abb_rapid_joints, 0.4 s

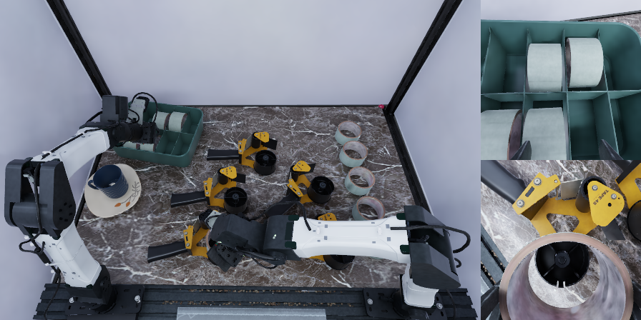R joints 82 110 84 -30 13 20, 130 78 128, 32 50 -80, 82 -57 -3, 87. L joints -6 107 78 -20 9 4, 497 342 135, 65 -20 -73, -21 -97 7, 56. Camera -121 12 860, 57 3 -82, 2 -100 -2
T_ROB_R: MoveAbsJ [81.6,109.9,84.0,-29.7,13.2,20.3], vmax, fine, tool0;
T_ROB_R: g_MoveTo 86.6;
T_ROB_L: MoveAbsJ [-5.5,106.7,78.2,-19.6,8.7,4.2], vmax, fine, tool0;
T_ROB_L: g_MoveTo 56.3;

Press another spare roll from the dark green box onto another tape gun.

T_ROB_R: MoveAbsJ [82.1,111.9,81.7,-24.8,14.4,21.6], vmax, fine, tool0;
T_ROB_R: g_MoveTo 68.2;
T_ROB_L: MoveAbsJ [-3.9,108.7,79.5,-20.6,6.6,8.1], vmax, fine, tool0;
T_ROB_L: g_MoveTo 55.7;
